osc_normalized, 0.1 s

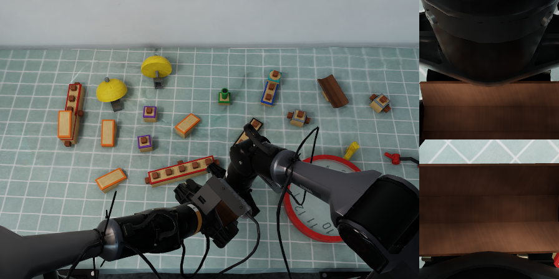R 197 -35 24, -16 20 -97, 74 67 1, 30. L 170 -15 89, 35 -40 -84, -74 -67 1, 92. Camera -7 -3 852, 40 0 -92, 1 -100 0

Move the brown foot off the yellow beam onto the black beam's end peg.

[-0.010, -0.020, -0.025, -0.017, 0.014, 0.003, 1.00, -0.001, 0.001, -0.042, -0.004, -0.003, 0.002, -0.02]
